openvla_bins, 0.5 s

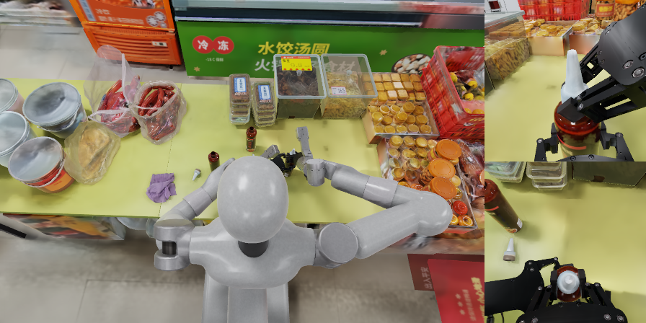R 218 -30 1257, -15 -27 95, 98 -18 11, 27. L 215 1 1312, 92 -15 37, 32 83 -45, 49. Camera 1258, 1 -48 -88

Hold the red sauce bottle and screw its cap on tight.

129 129 127 126 133 137 54 128 128 128 128 128 128 115
